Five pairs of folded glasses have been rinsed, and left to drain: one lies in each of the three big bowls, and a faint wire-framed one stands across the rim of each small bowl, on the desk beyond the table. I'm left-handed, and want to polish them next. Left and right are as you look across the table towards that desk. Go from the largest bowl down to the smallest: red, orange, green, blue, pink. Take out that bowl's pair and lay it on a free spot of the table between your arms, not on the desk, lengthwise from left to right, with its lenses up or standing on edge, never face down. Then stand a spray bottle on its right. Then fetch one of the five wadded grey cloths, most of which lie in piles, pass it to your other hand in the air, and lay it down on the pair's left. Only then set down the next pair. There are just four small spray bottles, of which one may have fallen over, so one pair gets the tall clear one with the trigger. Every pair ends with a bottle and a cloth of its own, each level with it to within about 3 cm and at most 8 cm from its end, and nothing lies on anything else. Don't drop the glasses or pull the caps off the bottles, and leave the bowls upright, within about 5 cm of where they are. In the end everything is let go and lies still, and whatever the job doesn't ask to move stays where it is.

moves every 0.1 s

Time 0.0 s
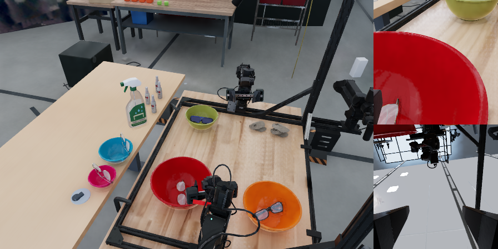C540 R570685516472486405596488474080 L520704415484526595599503516080

L501498501
L503493502498503501500
L505485505497506501500
L509477509496508501500
L512472513495510502500
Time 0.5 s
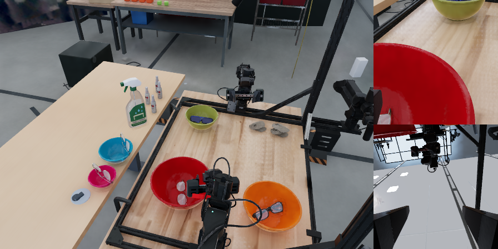C540 R570685516472486405596488474080 L522697417491530595600505507080

L513467518495512502500
L513466523494514501500
L513466528495514500500
L511466532496514499500
L507470535497514499500
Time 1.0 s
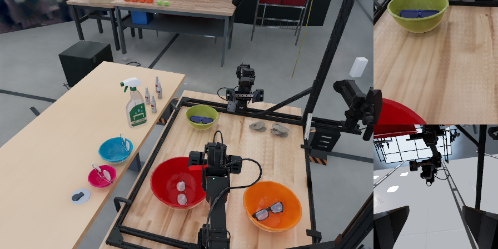C540 R570685516472486405596488474080 L528682431512540591599505484080

L502473535498513499500
L499477533499512499500
L497481528500510498500
L496487522500507498500
L497492513500504499500
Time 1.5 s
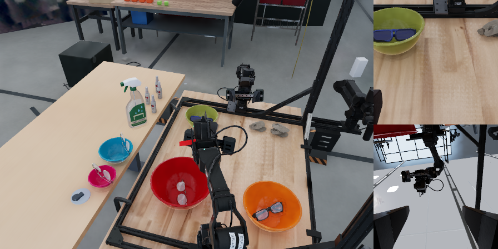C540 R570685516472486405596488474080 L527673444528541587595502468080

L499497505
hold
hold
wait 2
L492515502495497501500
L470553502481489503500
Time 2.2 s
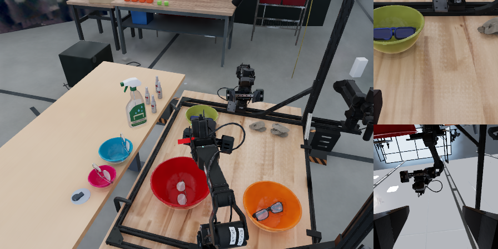C540 R570685516472486405596488474080 L524677446527546585595500470080

L445596493464481506500
L432621471451477507500
L437618447448479506500
L453593437454485503500
L473555451469492501500
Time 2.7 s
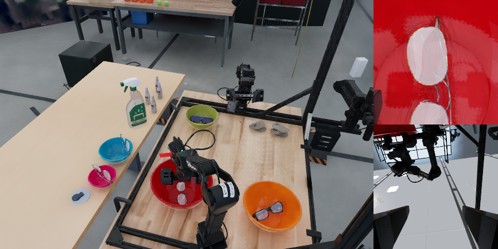C540 R570685516472486405596488474080 L498727426500595532600500501080

L490521478486497500500
L498504495497499501500
hold
hold
hold
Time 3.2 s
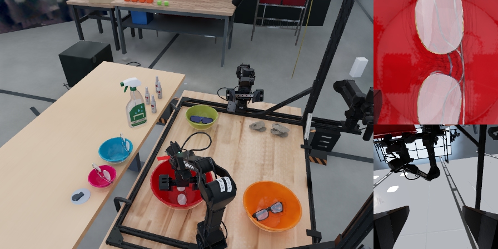C540 R570685516472486405596488474080 L496730422499597525600500502080

hold
L499505503500500500494
L498511505501499500494
L498514506500499500488
L498514506500499500491
L498514506500499500495
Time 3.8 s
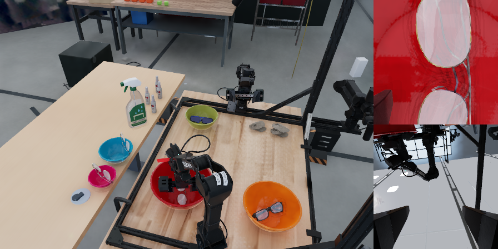C540 R570685516472486405596488474080 L496735425499597525600500503067

L499514506
L499509504
L499508503
L499509503
L500508502
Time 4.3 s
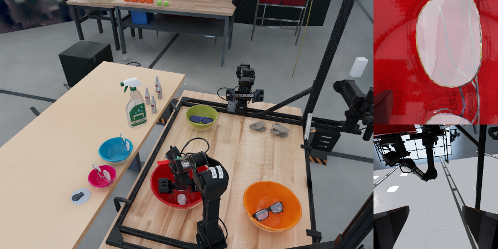C540 R570685516472486405596488474080 L495740427499597526600500504067

L501506502
L500503501500500500494
L500501500501500500494
L500501500500500500488
L500501499500500500488
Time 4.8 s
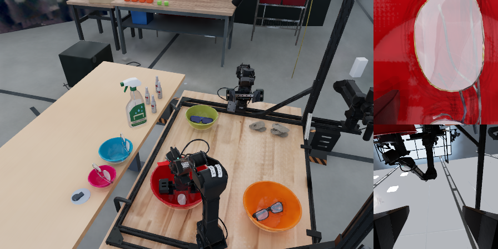C540 R570685516472486405596488474080 L495741427499597526600500504056

L500499501500500500488
L500500500500500500488
L500500501500500500488
L500500500500500500488
L500500500500500500488
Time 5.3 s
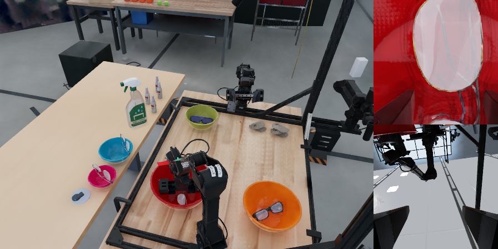C540 R570685516472486405596488474080 L495741427499597526600500504041

L500500500500500500494
L500500500500500500494
L500497500500500500494
L500494500500500500504
L500489500
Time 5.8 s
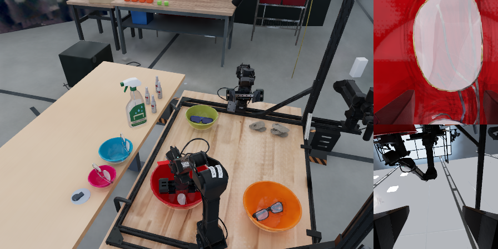C540 R570685516472486405596488474080 L495740427499597526600500504041

L500486500
L500484500
L500484500
L500484500
L500485500
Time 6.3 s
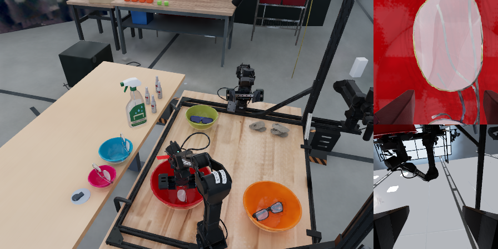C540 R570685516472486405596488474080 L495732427499597526600500504041

L500487500
L500487500
L500486500
L500484500
L500484500
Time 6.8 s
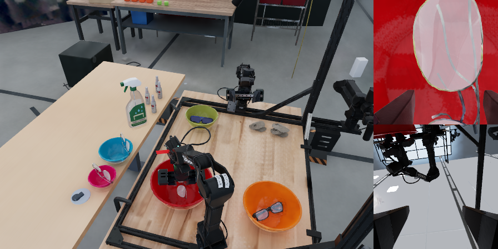C540 R570685516472486405596488474080 L495726427499597526600500504041

L500484500
L500485500
L500486500
L500486500
L500486500
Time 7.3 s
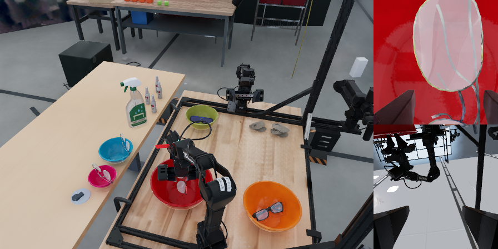C540 R570685516472486405596488474080 L495719427499597526600500504041

L500484500
L500484500
L500484500
L500485500
L500486500
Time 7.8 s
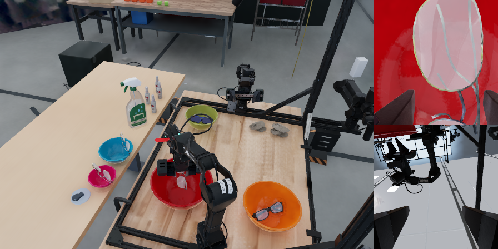C540 R570685516472486405596488474080 L495711427499597526600500504041

L500486500
L500485500
L500485500
L500484500
L500484500
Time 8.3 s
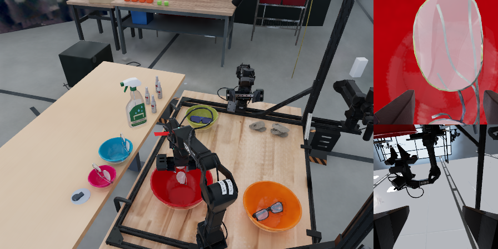C540 R570685516472486405596488474080 L495704427499597526600500504041

L500484500
L500487500
L499493500
L499497500
hold
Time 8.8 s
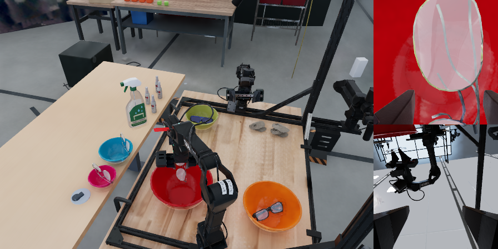C540 R570685516472486405596488474080 L495700427499597526600500504041

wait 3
L501500504
L504500515500502500500
L509500530500504500500
L515502545500506500500
L524505557500507500500
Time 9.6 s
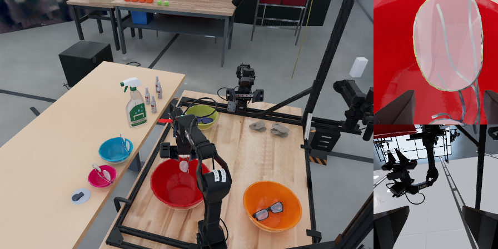C540 R570685516472486405596488474080 L500701441500597525600500498041

L533510565500508500500
L544517567500509500500
L554524567501510500500
L563529563501510500500
L570533555500510499500
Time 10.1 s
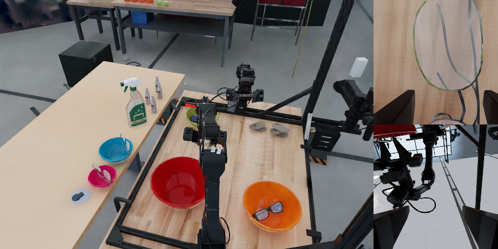C540 R570685516472486405596488474080 L525713472504597525598500481041

L571535545500509499500
L567535535501508500500
L559532524501506500500
L546525515500505500500
L527515508
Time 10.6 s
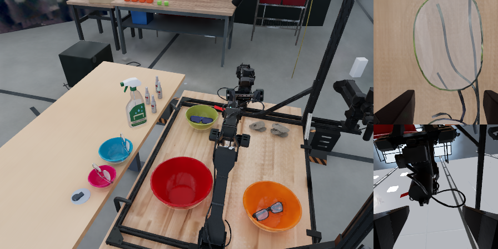C540 R570685516472486405596488474080 L554729485508597524595500470041

L510506504
hold
hold
hold
hold
L500505500
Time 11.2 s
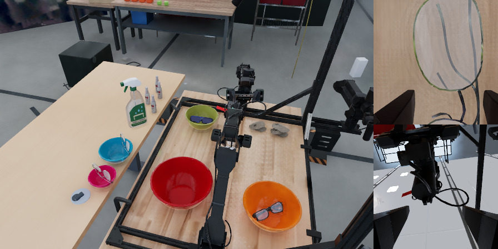C540 R570685516472486405596488474080 L555730485508597524595500469041

L500511500
L500516500
L500516500
L500515500
L500515501
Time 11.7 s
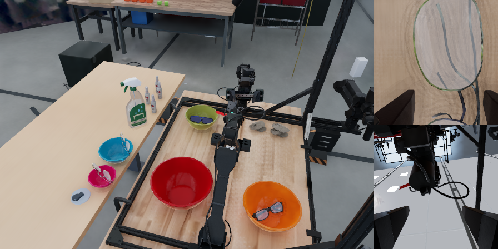C540 R570685516472486405596488474080 L555737485508597524595500469041

L500512501
L500510500
L499509500
L499508500
L500506500
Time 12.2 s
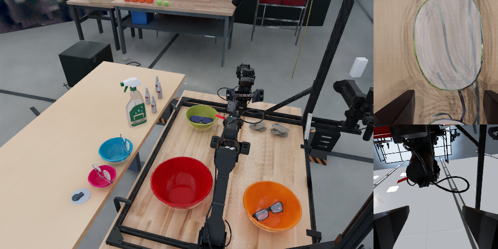C540 R570685516472486405596488474080 L555741486508597524595500470041

L500503500500500500518
L500501500500500500518
L499501499500500500513
hold
hold
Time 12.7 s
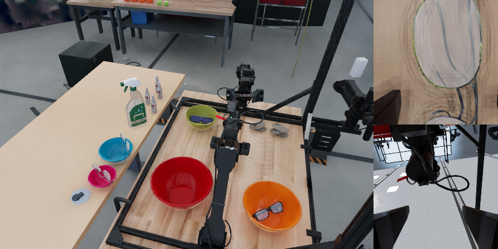C540 R570685516472486405596488474080 L555742485508597524595500470057

hold
hold
L500497499
L500492499
L500489498500500500523
L500486498500500500523
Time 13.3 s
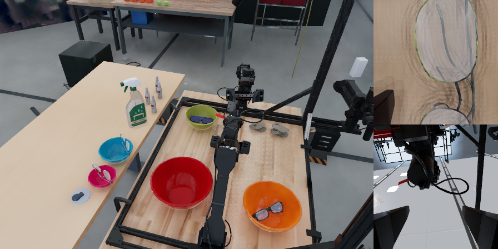C540 R570685516472486405596488474080 L555739485508597525595500470072

L499485498500500500514
L499485498
L499486498
L499486498
L499492499
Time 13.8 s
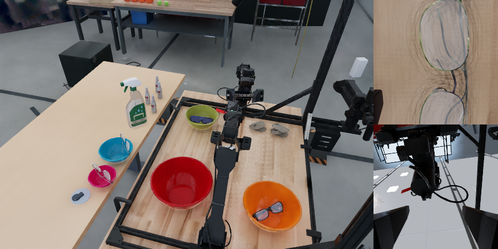C540 R570685516472486405596488474080 L555732484508597525595500470079

hold
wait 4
L501499499
L503497495501497502500
L505495489502493503500
L507491483504490505500
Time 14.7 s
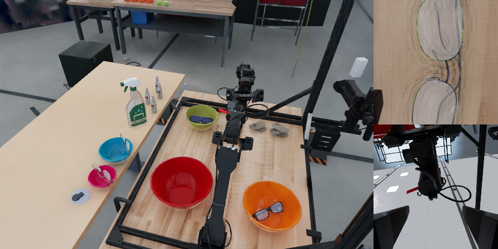C540 R570685516472486405596488474080 L556730481503596527597504475079

L507489478505487505500
L508487473507485506500
L507486468509484506500
L504486464511483505500
L501486462513482504500
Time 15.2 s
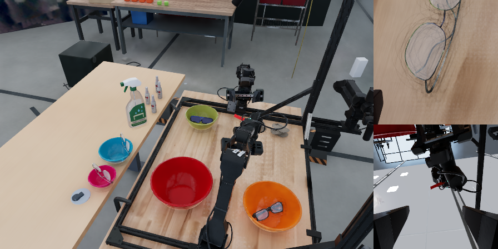C540 R570685516472486405596488474080 L559723467484590540599516503079

L498486461515482503500
L495487461516482502500
L493489462517483500500
L491490464517485499500
L489492467516487498500
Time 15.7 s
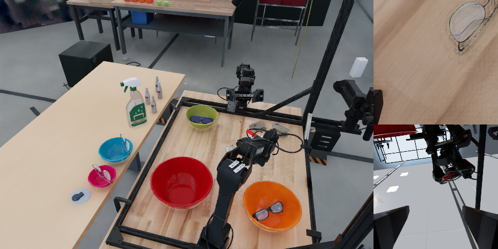C540 R570685516472486405596488474080 L556716449469575558593512534079

L489493471515489497500
L490495477513492497500
L492497483510494498500
L496498490506497499500
L498499496
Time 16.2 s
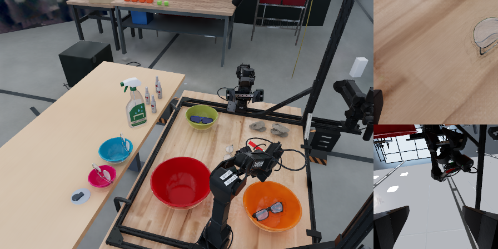C540 R570685516472486405596488474080 L553713440464565567589502546079

hold
hold
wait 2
R499500500
R495498500502502500500
R490497500504505500500
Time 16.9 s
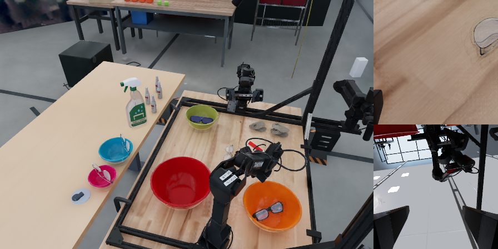C540 R568684516470488405595488472080 L552713440464565567589501546079

R484495499505507500500
R479494499507509499500
R474493498508511499500
R469492498509512499500
R463492498510514498500
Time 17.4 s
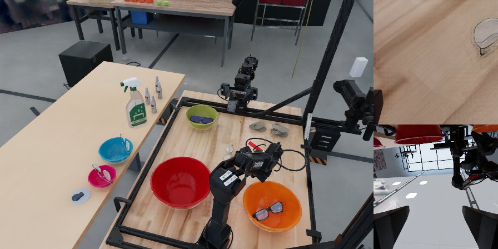C540 R556681516453501412588491453080 L552713440464565567589501546079

R458492498511515497500
R453495498512516495500
R446497501513517494500
R442500503512517493500
R437504507512518493500
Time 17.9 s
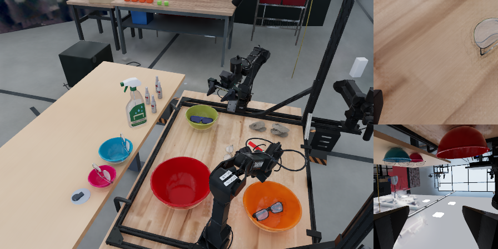C540 R530681517432524431570496429080 L552713440464565567589501546079

R433508511512518492500
R430512517511518490500
R428517523510518489500
R429522529509518489500
R432525535507517489500
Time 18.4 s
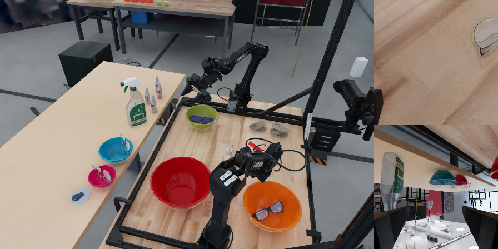C540 R496689528421548461544500410080 L552713440464565567589502546079

R436528541506517489500
R441530543505515489500
R448531545505514490500
R455531546504513490500
R463530543502511491500
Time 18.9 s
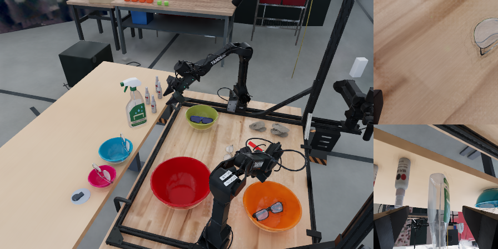C540 R470704550425565485520501402080 L552713440464565567589502546079

R471527539501510493500
R478523532501507494500
R485518523501505495500
R491510515500503497500
R496504506
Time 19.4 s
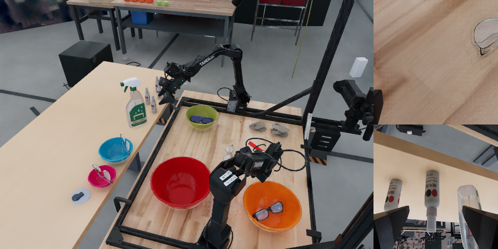C540 R462713563430571494510501401080 L552713440464565567589502546079

hold
hold
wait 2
R496504501500500500494
R492508503500501500494
R489509504500501501488
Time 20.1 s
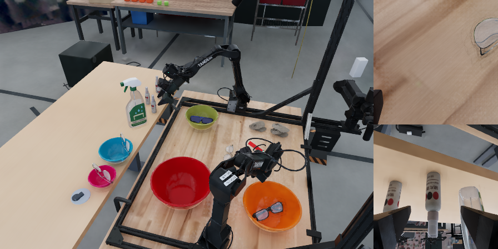C540 R460715563430571494510501400073 L552713440464565567589502546079

R491508503500501500491
R492509502500501500494
R490508501
R490510501
R491507501
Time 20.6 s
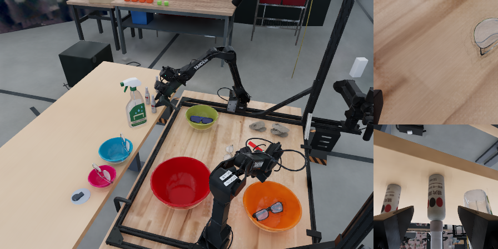C540 R456720564430571494509501400066 L552713440464565567589502546079

R492507501
R493507500
R496504500
R497502500
R497502500
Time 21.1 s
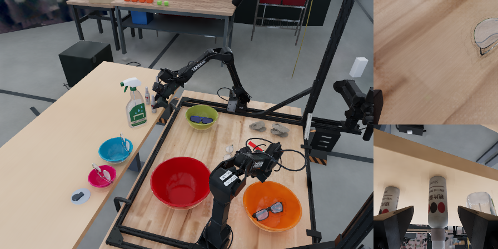C540 R453722564430571495508501400066 L552713440464565567589502546079

R498502500501501500494
R499501500501501500494
R500500500500500500488
R500500500500500500488
R500501501500500500488
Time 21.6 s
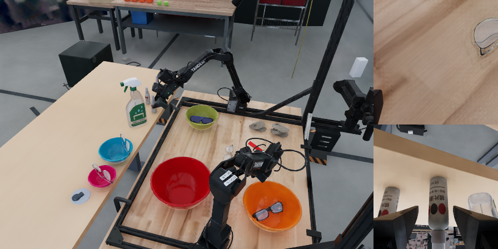C540 R453723564430571495508501400050 L552713440464565567589502546079

R500500500500500500488
R500500499500500500488
R500500500500500500488
R500500500500500500488
R500500500500500500488
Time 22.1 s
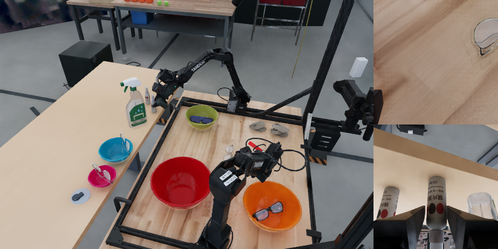C540 R453723564430571495508501400030 L552713440464565567589502546079

R500500501500500500488
R500500500500500500488
R500500500500500500494
R500500500500500500494
R500497500500500500494
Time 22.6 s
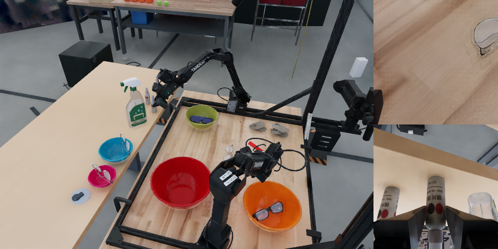C540 R453723564430571495508501400028 L552713440464565567589502546079

R500494500500500500504
R500489500
R500485500
R500483500
R500484500
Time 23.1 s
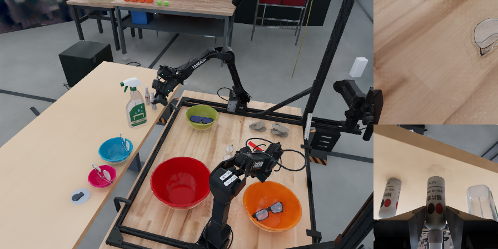C540 R453717564430571495508501400028 L552713440464565567589502546079

R499489500
R500496500
hold
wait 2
R504500491500497500500
R519500469501487499500
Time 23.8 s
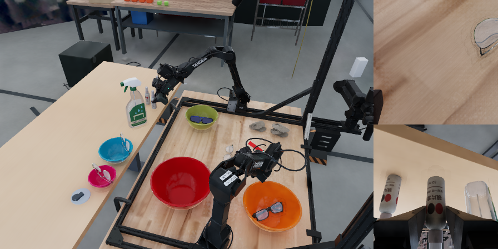C540 R455715562430571493511502401028 L552713440464565567589502546079

R543503440502474497500
R568504418503463496500
R592508409503454496500
R614510412502448497500
R630513425501445498500
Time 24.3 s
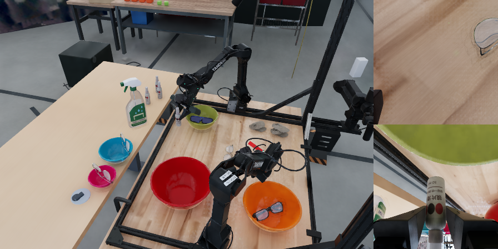C540 R496718523455575452575502434028 L552713440464565567589502546079

R638515444500444499500
R636517465498446500500
R624517485497452500500
R604515499496459500500
R577512507496469500500
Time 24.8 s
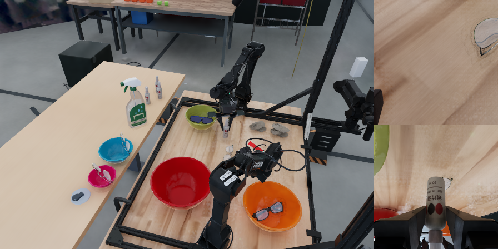C540 R555725511507572431599500510028 L552713440464565567589502546079

R546508507497482500500
R518503503499493500500
R503501501
hold
hold
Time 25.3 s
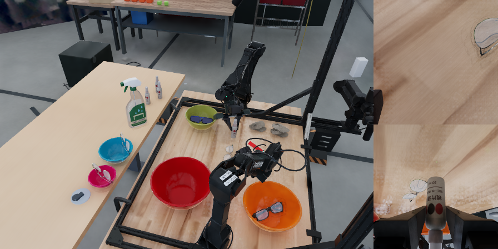C540 R562726512515571431598500521028 L552713440464565567589502546079

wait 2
R500506499
R500512500
R500515500
R500511500
R500508500
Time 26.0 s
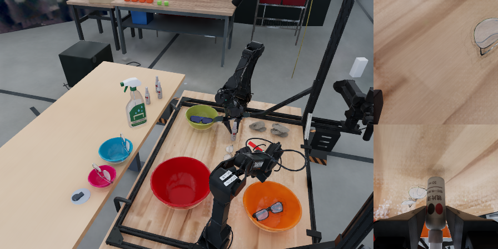C540 R562731512515571431598500521028 L552713440464565567589502546079

R500508500
R500507500
R500505500
R500502500500500500526
R500501500500500500526
